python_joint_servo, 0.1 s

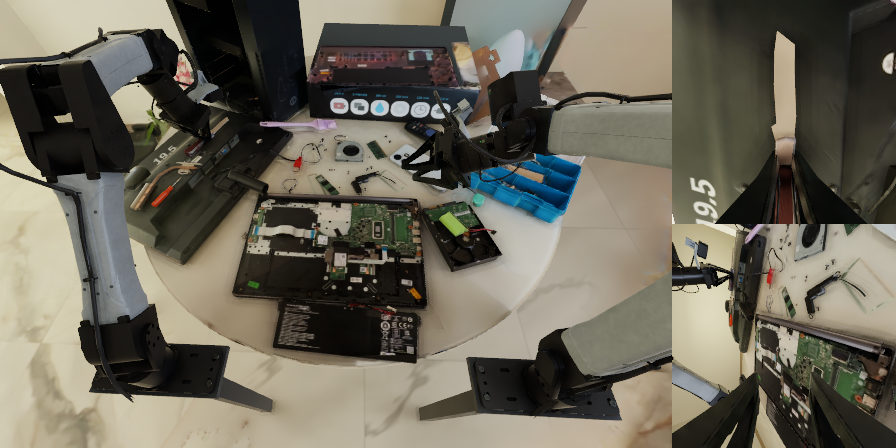R joints 10 94 59 -23 -49 26, 343 -120 135, 22 80 -55, 9 -58 -81, 43. L joints 8 137 123 -63 8 32, 517 365 66, 24 -10 -96, -41 -91 -1, 13. Camera -77 -2 556, 57 5 -82, 5 -100 -3
right.servo_j([0.176, 1.635, 1.023, -0.393, -0.852, 0.457])
right.gripper.move(0.043)
left.servo_j([0.147, 2.389, 2.147, -1.102, 0.138, 0.557])
left.gripper.move(0.013)

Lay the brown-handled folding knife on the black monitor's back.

right.gripper.move(0.044)
left.servo_j([0.146, 2.387, 2.153, -1.122, 0.142, 0.557])
left.gripper.move(0.000)
